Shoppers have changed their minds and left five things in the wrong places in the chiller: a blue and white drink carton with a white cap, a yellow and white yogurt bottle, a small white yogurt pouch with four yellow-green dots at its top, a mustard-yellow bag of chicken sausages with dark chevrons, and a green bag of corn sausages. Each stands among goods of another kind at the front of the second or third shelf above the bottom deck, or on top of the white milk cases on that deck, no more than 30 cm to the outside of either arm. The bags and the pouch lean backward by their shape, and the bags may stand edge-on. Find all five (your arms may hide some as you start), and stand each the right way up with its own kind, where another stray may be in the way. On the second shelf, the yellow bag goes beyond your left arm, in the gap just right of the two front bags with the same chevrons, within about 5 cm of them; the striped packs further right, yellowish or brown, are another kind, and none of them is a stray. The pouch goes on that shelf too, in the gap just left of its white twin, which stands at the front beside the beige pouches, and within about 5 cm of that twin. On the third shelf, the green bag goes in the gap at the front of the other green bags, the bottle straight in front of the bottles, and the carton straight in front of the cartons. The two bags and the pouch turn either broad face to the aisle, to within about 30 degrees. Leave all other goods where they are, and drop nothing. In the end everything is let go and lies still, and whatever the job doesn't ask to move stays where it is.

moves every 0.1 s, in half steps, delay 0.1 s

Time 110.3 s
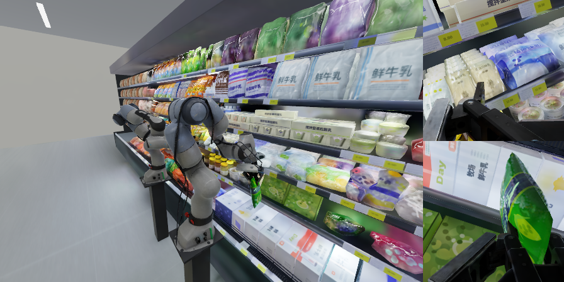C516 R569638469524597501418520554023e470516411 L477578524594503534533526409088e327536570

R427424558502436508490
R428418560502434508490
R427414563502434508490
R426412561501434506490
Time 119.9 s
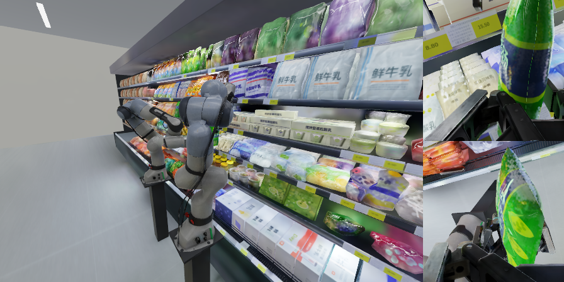C516 R502563531469593518533528410087e491515404 L503579535593502537535528411037e348523553

R501502506
R501502506 L499496503
R501502506 L499498503
R500500504 L498498505
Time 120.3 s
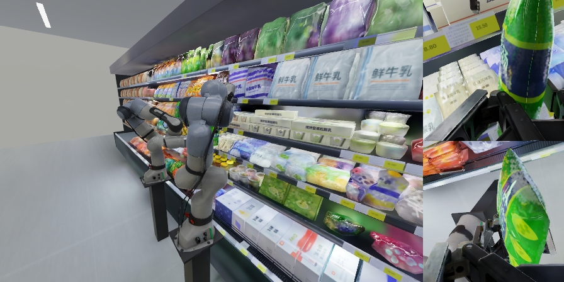C516 R502564531469593518533528410087e491515404 L503579534593502536534529411037e347523553

R500498504 L498500505
R500496504 L498502505
R500496504 L498502505
R500496504 L498504505
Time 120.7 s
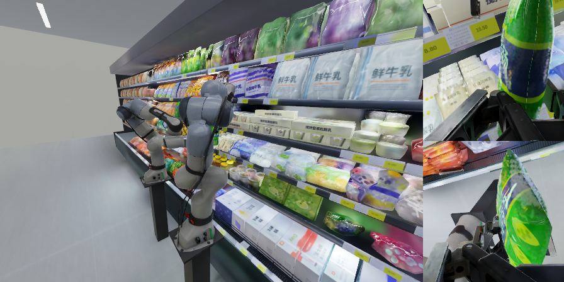C516 R502564531469593517533528410087e491515405 L503579534593502536534529410037e347524553

R500496504 L498504505
R499496503 L500502504
L500502504
hold
hold
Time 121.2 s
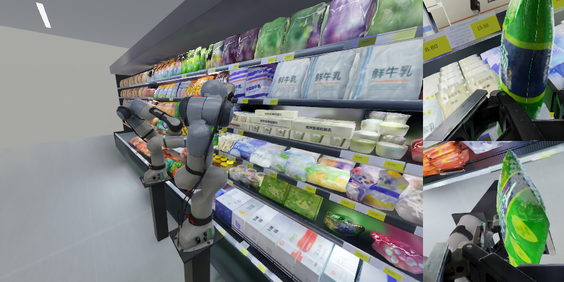C516 R503564531469593518533528410087e491515405 L503579535593502536534529411037e347524553

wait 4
R493480490
R483460480
R476444467
R471436452498504501500
R470428437498508501500
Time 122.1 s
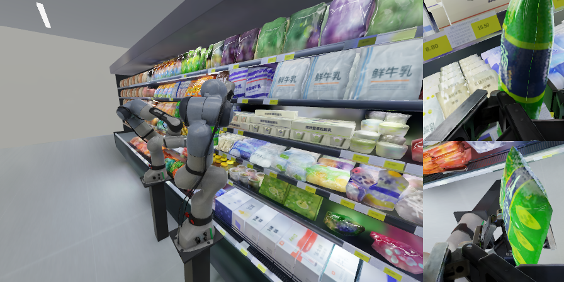C516 R501559531469593519535529411087e491515404 L503579535593502536534529411037e347524553

R470424425498510501500
R484418413498514501500 L490490519504494500490
R496420401497520499500 L481482537509488500490
R517432399496524497500 L462466574516474501490
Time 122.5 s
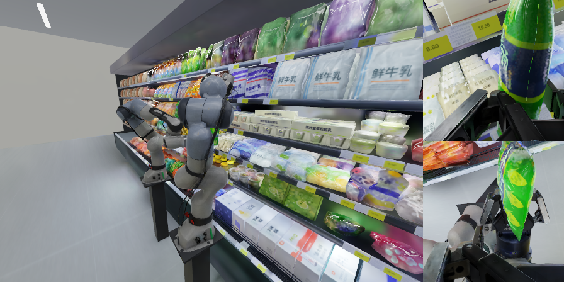C516 R498548524468593520531531410087e491516399 L502579536593502537535529411037e346524553

R532446400495526496500 L446454605523462501490
R537468415495524494500 L431446628526452502490
R538484431495522494500 L426444640524446503490
R528498450494516492500 L421444642523444506490
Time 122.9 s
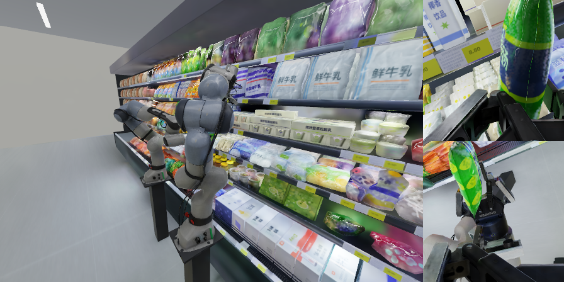C516 R501538514468591524522532408087e490518391 L497573550586497552549536421037e339528553

R519508463494512492500 L420446641522442507490
R512512471491510491500 L418448633521444510490
R510514472491508491500 L418448624520444512490
R509514473491508491500 L413446615519446515490
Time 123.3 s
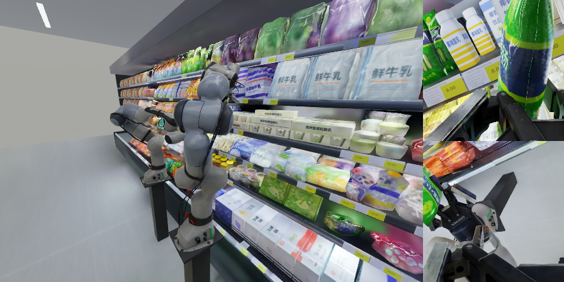C516 R503537512468591526519533407087e490519389 L486563570568491572568543441037e332534552

R509514473493506490500 L410444610519448515490
R506510477495506494500 L409446603517450516490
R502506483498504496500 L409448599515452517490
R500504487 L409450599510450515490
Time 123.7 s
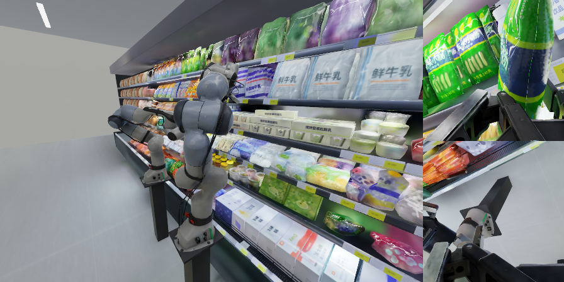C516 R504538510472593523517529406087e489519389 L475554586549485586579549464037e327538550

R500506491 L412452600507450514490
R500506496 L416456607501446511490
R500504500 L419460614496444509490
R500502504 L432466616490442503490
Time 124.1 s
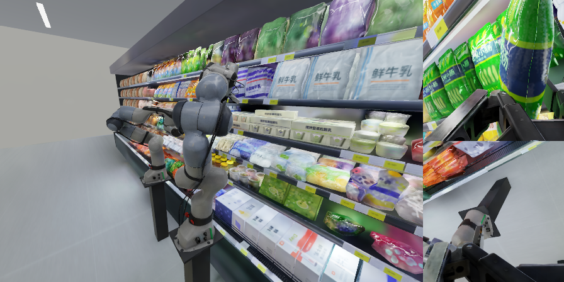C516 R504538508472593523517529406087e489519387 L462545602527481594585551486037e326542546

R501500506 L447468615486444498490
R501498506 L467478605482448496490
R501498506 L485488598481452494490
R501498506 L502502587480458492490
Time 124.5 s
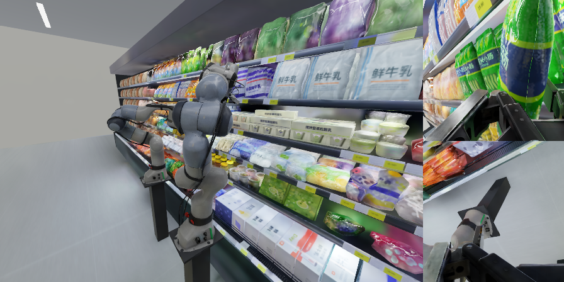C516 R504539507472593523517528406087e489520387 L451539620502483599589545506037e331540537

R501498506 L513512577479464490490
R501498506 L520518569481468490490
R500498504 L520520564481470490490
L523522562481472490490
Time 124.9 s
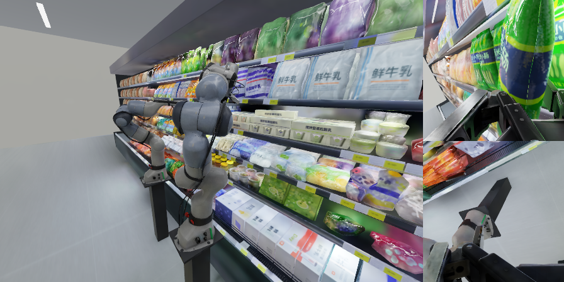C516 R504539508472593524517529406087e489520387 L448536631484488598591537519037e343533534

L527524565479472490490
L531528565480474492490
L538530564478476493490
L543532561479480495490
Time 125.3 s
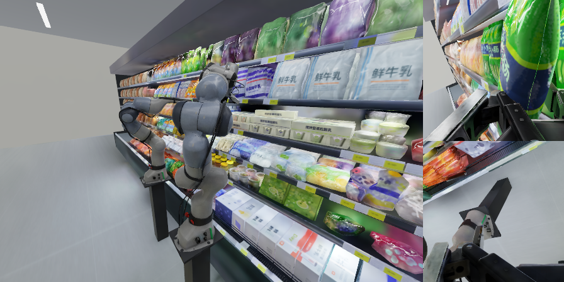C516 R504539508472593524517529406087e489520387 L446535638472492596591529529037e353527535

L547532561480482497490
L551532559480484497490
L555532557481486498490
L561534556482488500490
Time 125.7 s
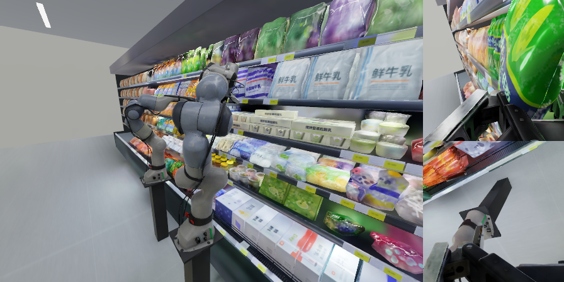C516 R504539508472593524517529406087e489520387 L446535644463496593590522537037e361523538

L566534558482490500490
L572538560481492503490
L576542560480496506490
L577548557480498508490
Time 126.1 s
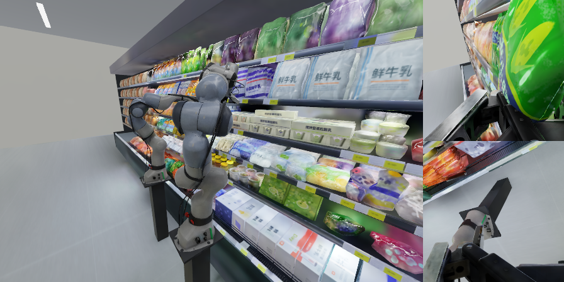C516 R504539508472593524517529406087e489520387 L446536648457498590589516543037e366520541

R500500500 L500500500500500500490
hold
hold
hold
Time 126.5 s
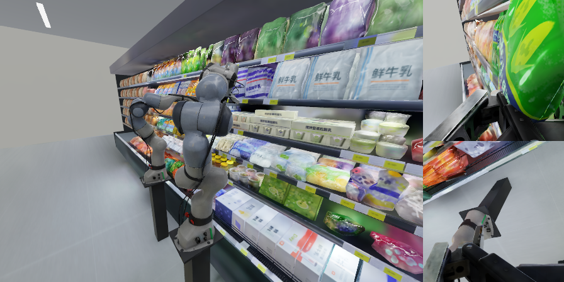C516 R504539508472593524517529406087e489520387 L446536648456498590589514544037e367520541

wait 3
L496500493
L489498488
L481500481
L476500476
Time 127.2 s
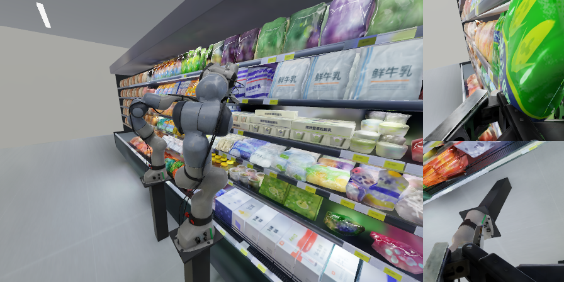C516 R504539508472593524517529406087e489520387 L445536648456498590589514544037e365521540

L474502466497502504490
L471504461495504503490
L470508450488512506490
L470516441482518509490
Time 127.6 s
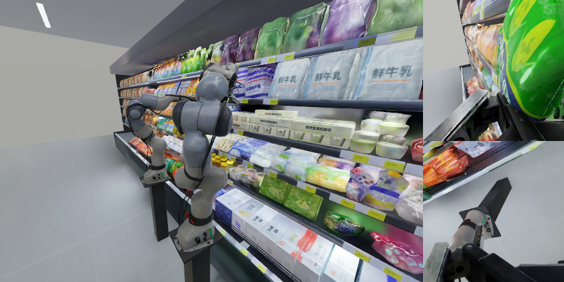C516 R504539508472593524517529406087e489520387 L442533644457496590589513543037e361523538

L477524433472532515490
L485528427465544520490
L496530428463554524490
L503532431463558528490
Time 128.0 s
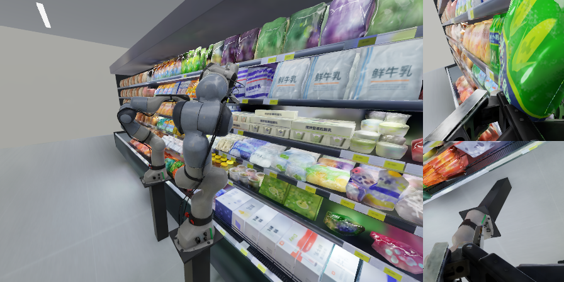C516 R504539508472593524517529406087e489520387 L441531634475504597594525523037e343532537

L513534439463562533490
L525538444464562535490
L537538449467564537490
L545538452470564538490
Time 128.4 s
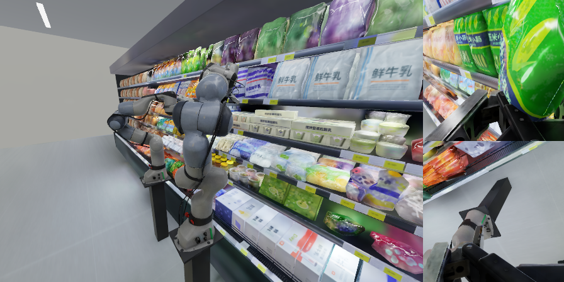C516 R504539508472593524517529406087e489520387 L442531625504517598591540489037e324544546

L552536453472566542490
L555536454475568542490
L556534455478566541490
L555532458482562539490
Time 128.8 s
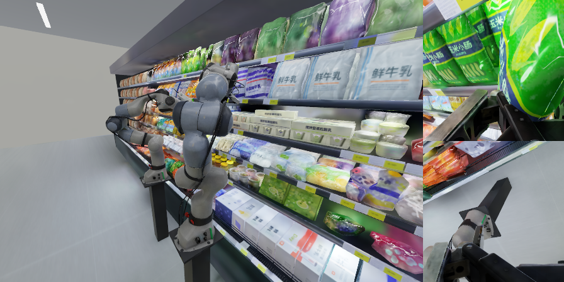C516 R504539508472593524517529406087e489520387 L447532620528528592577551461037e316551558

L549530464485550532490
L542526467488540529490
L532524474490526521490
L525520478492516515490e510486537
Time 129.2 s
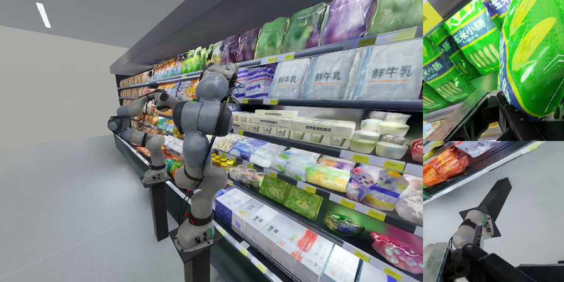C516 R504539508472593524517529406087e489520387 L452534617544537582558558443037e312555570

L518516482492508511490e512484523
L516516483493506508490
L513514486493504508490
L513514486493504508490
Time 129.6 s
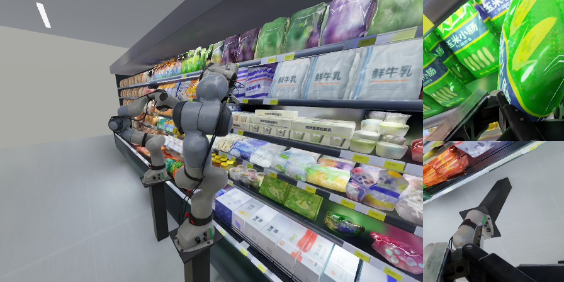C516 R504539508472593524517529406087e489520387 L454534616547538580554559440037e312555572

L512512489493502508490
L510510493495502507490
L510506497498500505490
L509502500
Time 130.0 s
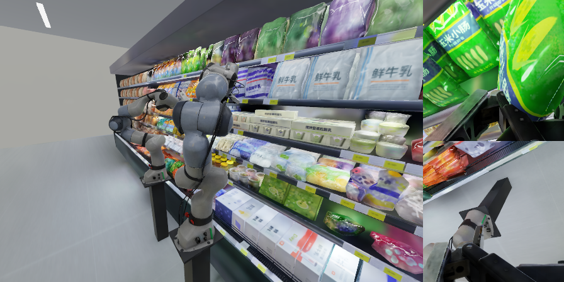C516 R504539508472593524517529406087e489520387 L454536615548541578552559438037e313555573

L505502502
hold
hold
L496498502
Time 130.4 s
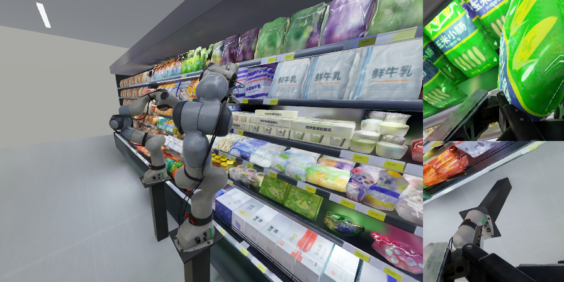C516 R504539508472593524517529406087e489520387 L456536614547542578550559437037e314553574

L496498502
L496498502
L496498502
L496500502
L496500502
L496500502
L496500502
L508504507506500499490
L519508515513502503490
L536508526513502503490
L552510536511502503490e526462520
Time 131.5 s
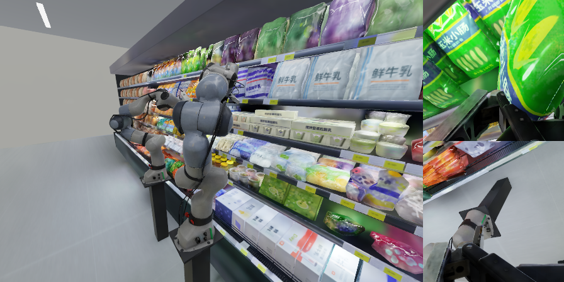C516 R504539508472593524517529406087e489520387 L456536615546541579551561439037e314552574

L564510541508502503490e538452525
L571510542
L576506537499504498490
L576498537498504496490
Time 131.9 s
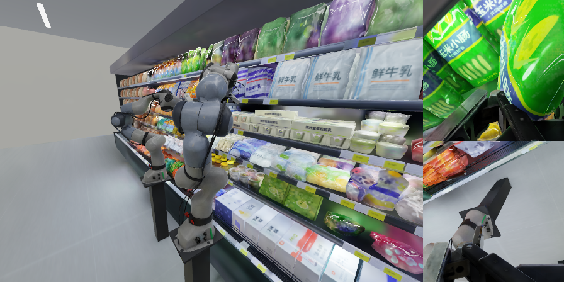C516 R504539508472593524517529406087e489520387 L461538622545539580550564441037e317548575

L572494539495504494490
L568494539494504492490
L562496542488504486490
L556498543485504483490
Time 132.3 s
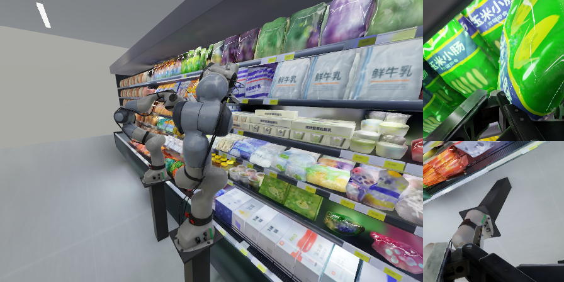C516 R504539508472593524517529406087e489520387 L468538629546541579551560439037e322542577

L546502541478504480490
L537504537475504477490
L528508528474504475490
L522510520475504477490
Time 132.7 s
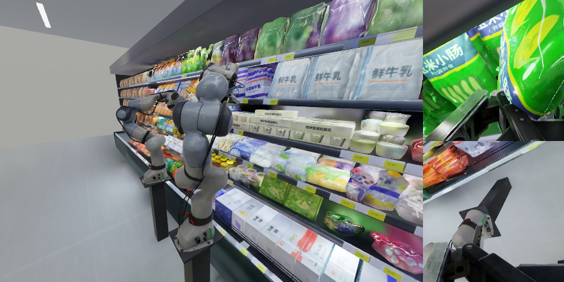C516 R504539508472593524517529406087e489520387 L472539636550545574557548433037e324540579

L517512511476504479490
L513512503476504481490
L510508493481506485490
L509504486487506489490
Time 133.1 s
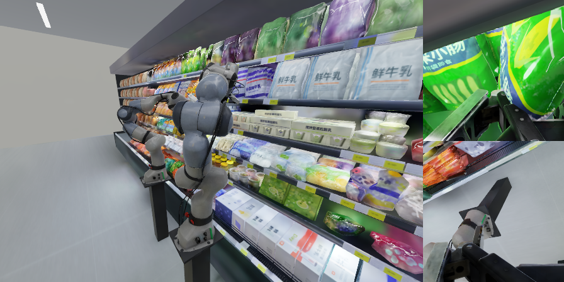C516 R504539508472593524517529406087e489520387 L473541641553548570561535429037e324541582

L509500482492506493490
L508498480495506494490
L508500480495506494490
L508500480495506496490
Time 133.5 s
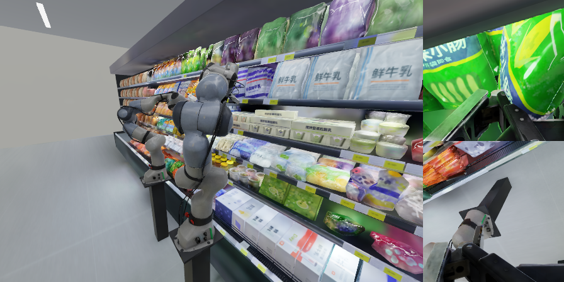C516 R504539508472593524517529406087e489520387 L473542642554549569562532428037e324541583

L507500483495506496490
L505502488496504497490
L503504492
L501504497
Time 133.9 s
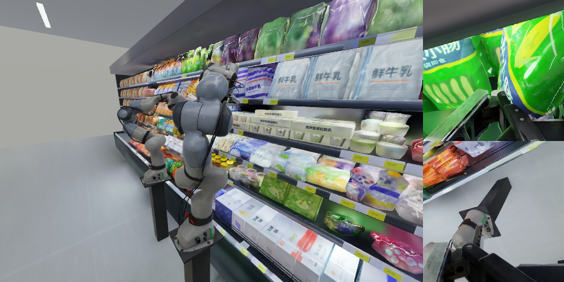C516 R504539508472593524517529406087e489520387 L474541640557549566561530426037e323542584

L499504498
L500504500
L500504500
hold
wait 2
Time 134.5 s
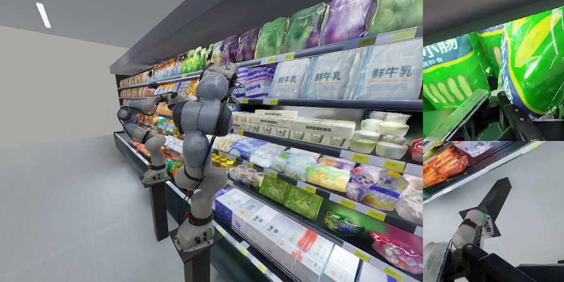C516 R504539508472593524517529406087e489520387 L475542639557549566560529426036e323542585

hold
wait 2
L496498502500500500540
L496496502500500500540
L496498500507502492540
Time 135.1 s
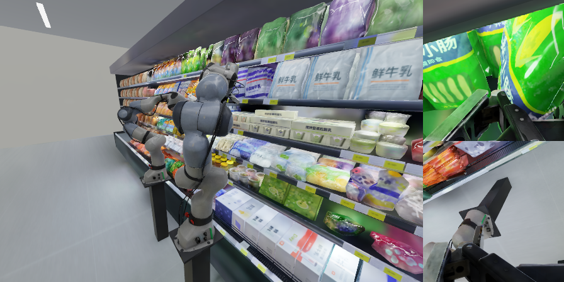C516 R504539508472593524517529406087e489520387 L475542639557549566560529426045e323543584

L494500501513502486533
L490508503519502481521
L486518503522502477510
L485524501521504476500
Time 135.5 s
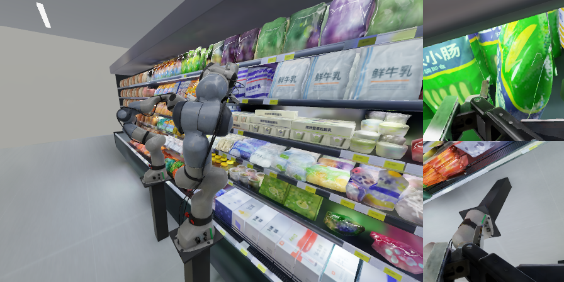C516 R504539508472593524517529406087e489520387 L475539639562540568562529427078e321544583

L484524499521504476500
L486522498519504476500
L487520497518504477500
L490518498518504477500
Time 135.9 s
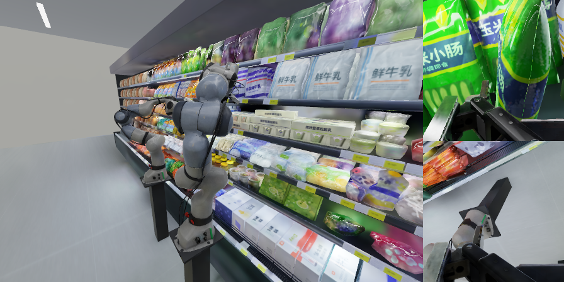C516 R504539508472593524517529406087e489520387 L474541639568524570564528428078e317548579

L491516500516504478500
L492514502516504478500
L492514502515504481500e483528507
L492512502513504482500e486526507
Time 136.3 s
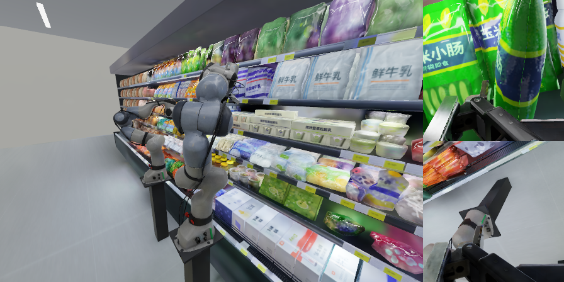C516 R504539508472593524517529406087e489520387 L474542638571509569566526429078e315552579

L494510501511504486500
L492508502507502492500
L492506502504500495500
L495502503
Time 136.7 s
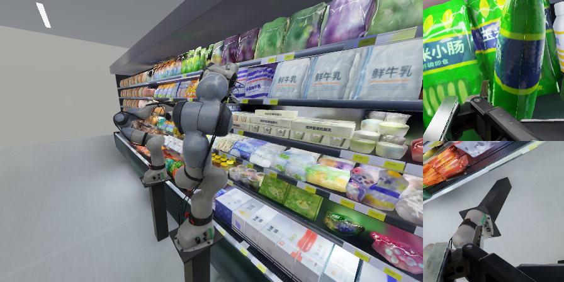C516 R504539508472593524517529406087e489520387 L474543638573502568566525429078e314554580

L495502503
L496504505
L495504503
L496504502
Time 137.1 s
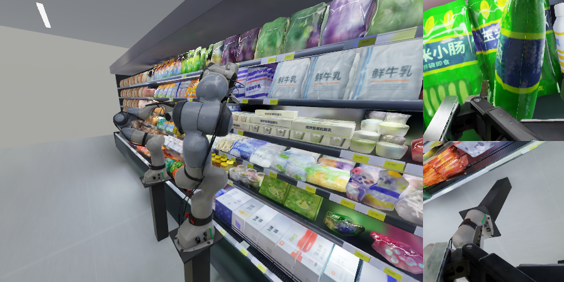C516 R504539508472593524517529406087e489520387 L473543638573500568566525429078e314554580

hold
hold
hold
hold
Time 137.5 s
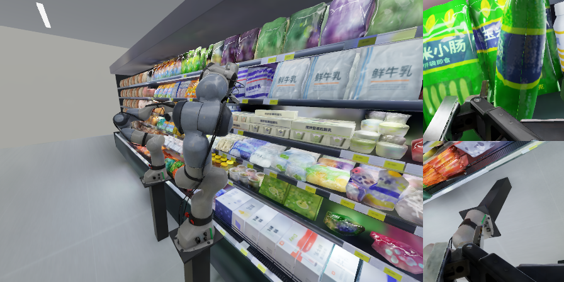C516 R504539508472593524517529406087e489520387 L473543638573500568566525429078e313555580

hold
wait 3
L502498504501504502500
L499498507504508503500
L498498510504508503500
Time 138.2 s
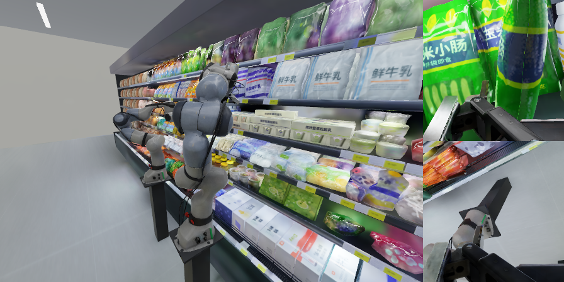C516 R504539508472593524517529406087e489520387 L473543639573500568566525429078e313555581

L498496510504510503500
L499492507504508503500
L500488504504508503500e502496495
L501488502505506504460e503492492
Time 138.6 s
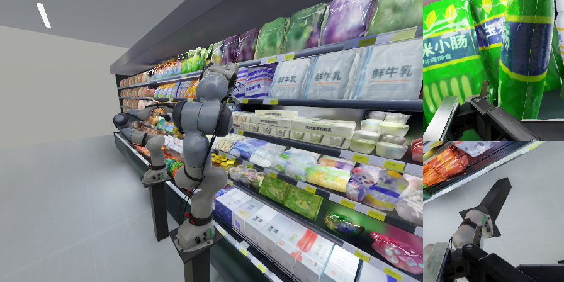C516 R504539508472593524517529406087e489520387 L472545640574500567565525428078e312557581

L502488504503504505460
L499488507503504505460
L499492507502502504460
L497498508500500504460
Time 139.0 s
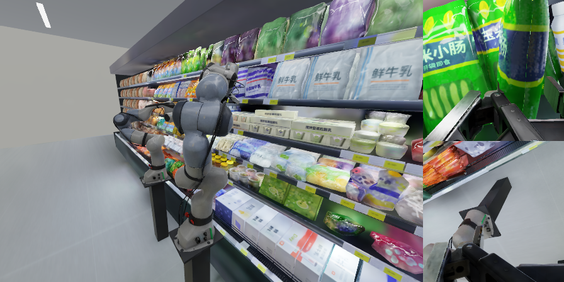C516 R504539508472593524517529406087e489520387 L473543639576499565563527427043e312557581

L499498507499498503461
L500498504499498503462
L504498503498500501462
L505498502498500501462
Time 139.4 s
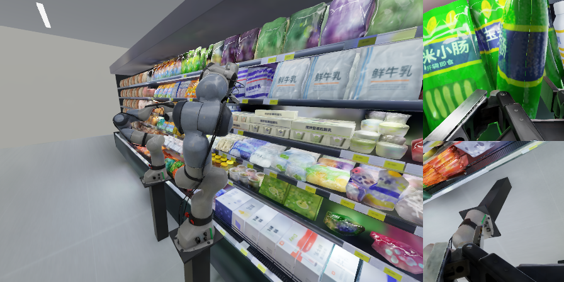C516 R504539508472593524517529406087e489520387 L472543640576499565563527427038e312557580

L506500499
L504500500
L504500498
L503500496
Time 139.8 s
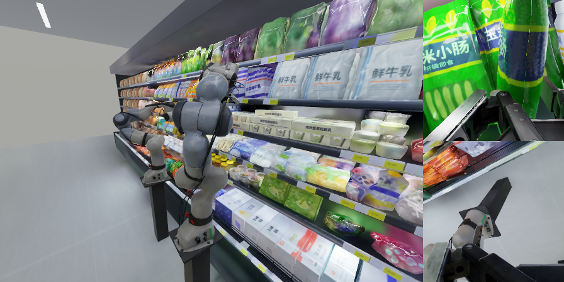C516 R504539508472593524517529406087e489520387 L472543641576500565562527427038e313556580

L501496497
L501494497
L501492497
L499488498
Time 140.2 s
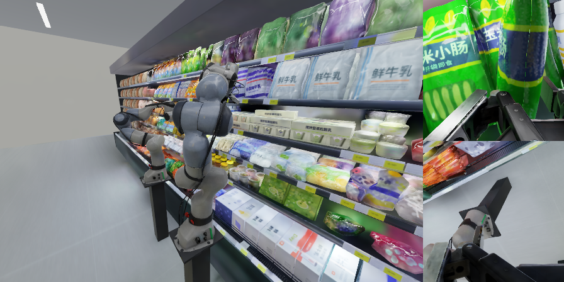C516 R504539508472593524517529406087e489520387 L473543640576501565562527427038e313555580

L499488498
L498488501
L498492501
L496492502
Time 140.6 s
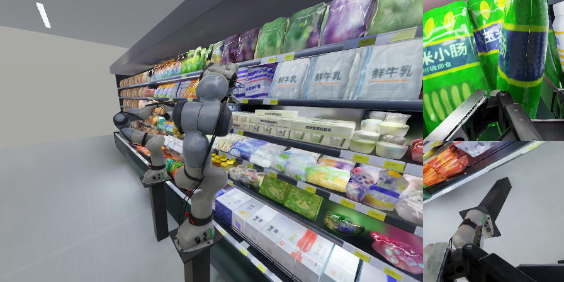C516 R504539508472593524517529406087e489520387 L473542640576501565562527427038e313555580

L496494502
L496492502
L496494502
L497496499
hold
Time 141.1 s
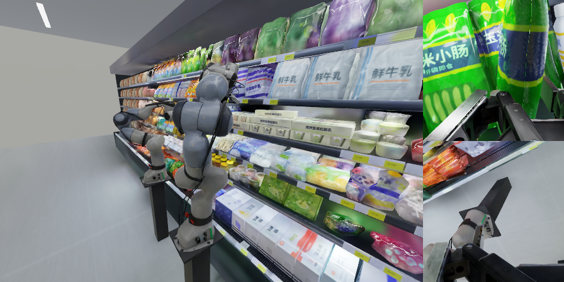C516 R504539508472593524517529406087e489520387 L473542640576500565562527427038e313555580

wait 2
L493498495502492499490
L487500493502484499490
L480502492500476500490
L476506492500468500490
